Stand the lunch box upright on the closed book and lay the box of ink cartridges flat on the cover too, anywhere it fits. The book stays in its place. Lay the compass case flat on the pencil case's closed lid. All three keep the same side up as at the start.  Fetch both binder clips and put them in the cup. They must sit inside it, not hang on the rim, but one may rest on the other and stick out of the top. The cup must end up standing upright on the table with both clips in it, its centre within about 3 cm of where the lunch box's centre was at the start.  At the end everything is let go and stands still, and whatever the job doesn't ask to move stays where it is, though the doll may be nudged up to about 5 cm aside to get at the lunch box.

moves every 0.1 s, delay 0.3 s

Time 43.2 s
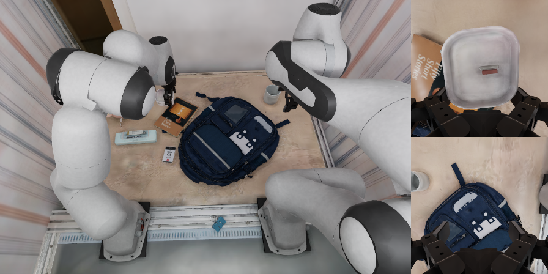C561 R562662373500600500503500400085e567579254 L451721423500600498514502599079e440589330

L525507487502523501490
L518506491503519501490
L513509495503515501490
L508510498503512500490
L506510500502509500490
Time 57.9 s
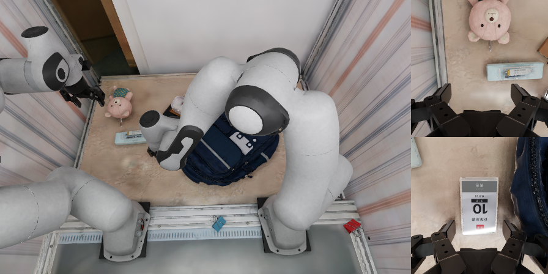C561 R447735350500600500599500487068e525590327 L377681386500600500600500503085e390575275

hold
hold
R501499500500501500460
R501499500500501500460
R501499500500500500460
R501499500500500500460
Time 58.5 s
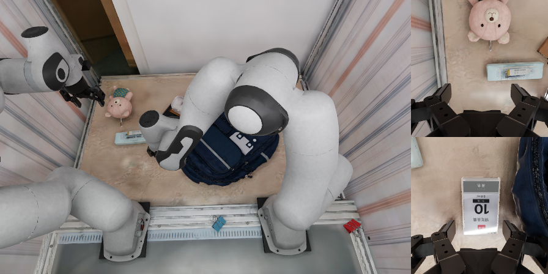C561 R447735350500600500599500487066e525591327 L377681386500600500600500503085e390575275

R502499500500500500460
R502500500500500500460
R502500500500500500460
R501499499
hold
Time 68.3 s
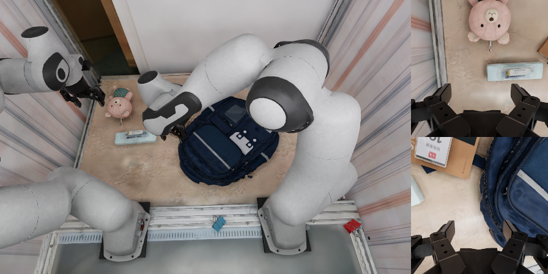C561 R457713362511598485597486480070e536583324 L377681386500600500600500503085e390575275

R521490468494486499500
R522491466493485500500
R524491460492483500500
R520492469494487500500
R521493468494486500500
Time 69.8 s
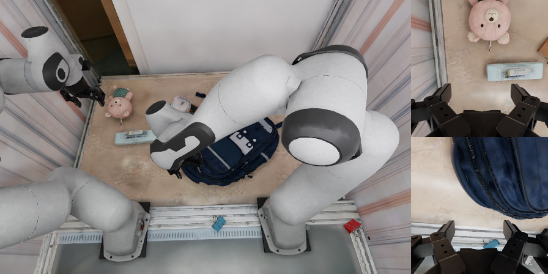C561 R477712323524593471594485530070e544574305 L377681386500600500600500503085e390575275

R518504471497485503500
R517506471498485504500
R517508470497484504500
R519511466497482504500
R515509473498485504500
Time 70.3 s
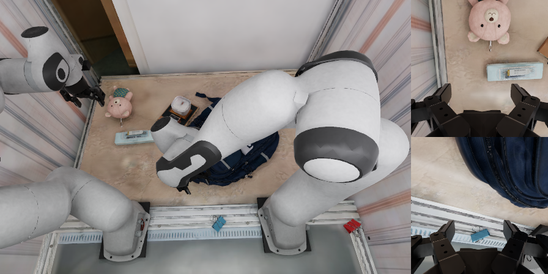C561 R484715311529591469589487544070e546573299 L377681386500600500600500503085e390575275

R515509473497485504500
R514508474497486505500
R513508475496486505500
R512507477497487504500
R508505482498489504500
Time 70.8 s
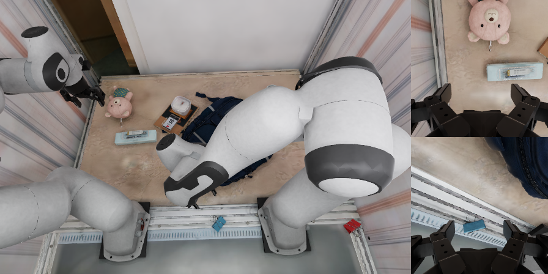C561 R492719298533590470580491559070e547572294 L377681386500600500600500503085e390575275

R505504485498490504500
R503503488498491504500
R502503490499492504500
R502502491499493504500
R501502492499494504500
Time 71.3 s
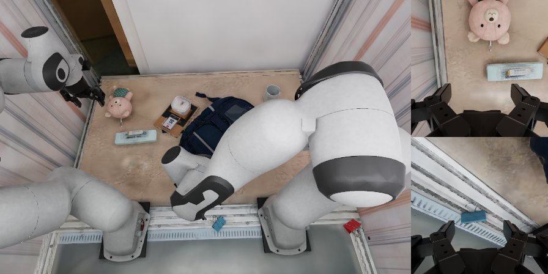C561 R497722290535589470573494568070e548572291 L377681386500600500600500503085e390575275

R501502492499494503500
R501502492499493503500
R499501493499494503500
R498500495499495503500
R496500497499496503500
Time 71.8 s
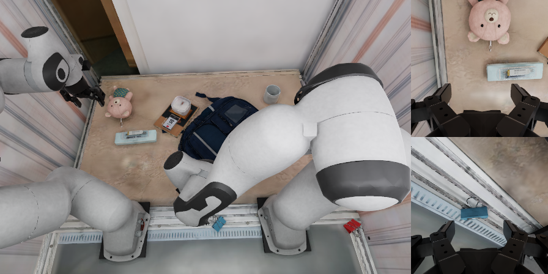C561 R500723287536589470570496572070e548572290 L377681386500600500600500503085e390575275

R496500499499496503500
R496500499499497503500
R496500499499497503500
R496499499500497503500
R498499500
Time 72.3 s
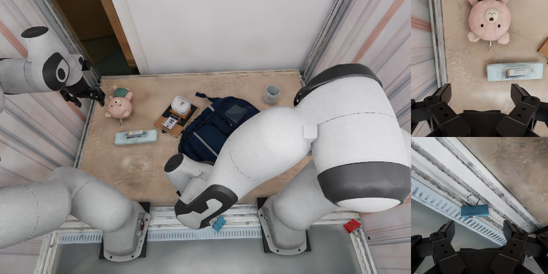C561 R500723286536588471568496573070e548572290 L377681386500600500600500503085e390575275

hold
hold
hold
hold
hold
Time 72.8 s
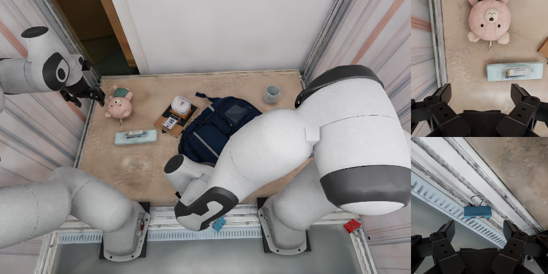C561 R499723285534589471566499575070e548572289 L377681386500600500600500503085e390575275

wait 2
R500503499
R500506498499500499500
R501508497
R501510496
R501512495
R501512496
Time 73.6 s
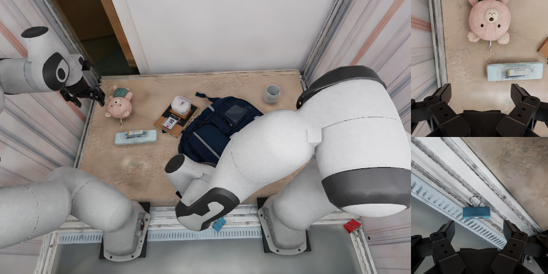C561 R499723286534590472566498575070e549572288 L377681386500600500600500503085e390575275

R501512496498500499500
R501512496
R501512496
R501512496
R501513497
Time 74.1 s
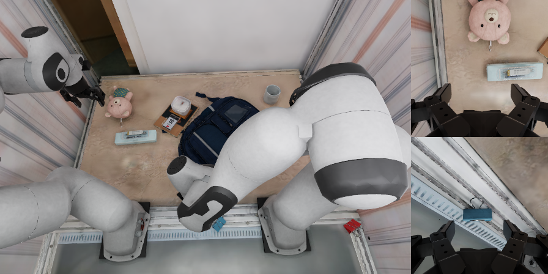C561 R500726285533590471566500575070e547572291 L377681386500600500600500503085e390575275

R501512497
R502513497
R502513497
R502513497
R502513497
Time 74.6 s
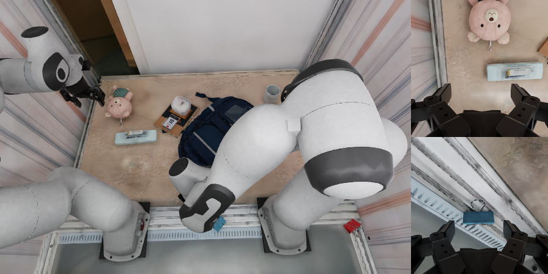C561 R500729284533590470566501575070e543573294 L377681386500600500600500503085e390575275

R502513497
R502512497499501497500
R501510498499501497500
R501508499
R499506499
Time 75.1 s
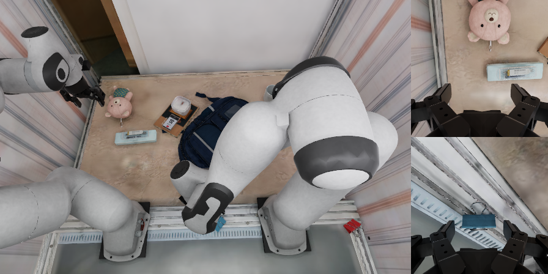C561 R501732283533590470565501576070e541574298 L377681386500600500600500503085e390575275

R499505500
R498505500
R498504500
R498504499
R497503498
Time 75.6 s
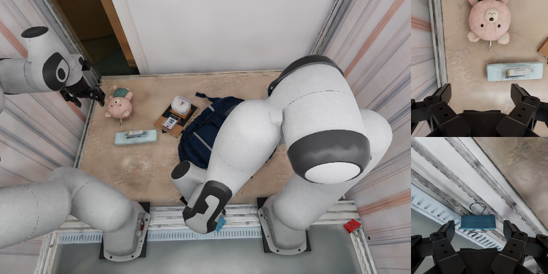C561 R502733282534589469565501576070e539575300 L377681386500600500600500503085e390575275

R497501498
R497500498
hold
hold
hold
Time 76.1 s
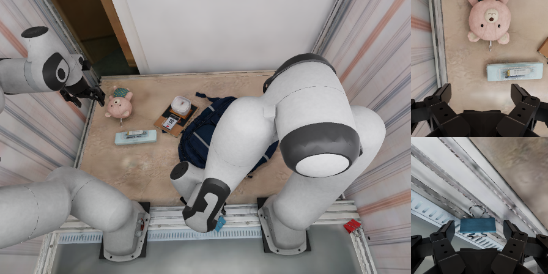C561 R502734282535588469566500575070e537576302 L377681386500600500600500503085e390575275

hold
R501499501
R501499502
R501499502
R501499501
